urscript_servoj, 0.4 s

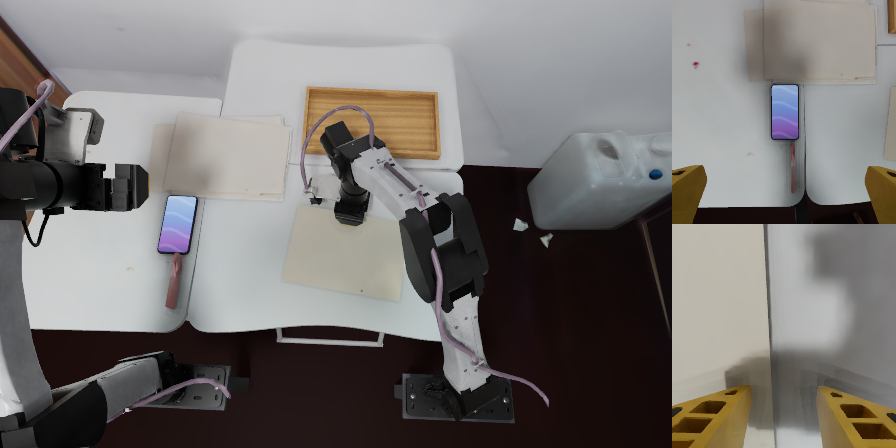R joints 29 131 101 -59 0 -53, 385 -58 16, 1 1 -100, 99 -14 1, 37. L joints 13 78 99 -83 6 12, 280 322 321, 47 0 -88, 0 -100 0, 94. Camera 19 -25 879, 36 0 -93, 4 -100 2
servoj([0.5090, 2.2943, 1.7664, -1.0245, 0.0057, -0.9187]) # right
rq_move(155) # right
servoj([0.2290, 1.3566, 1.7201, -1.4545, 0.1110, 0.2084]) # left
rq_move(0) # left

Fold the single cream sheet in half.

servoj([0.5074, 2.2969, 1.7304, -1.0262, 0.0018, -0.9113]) # right
rq_move(157) # right
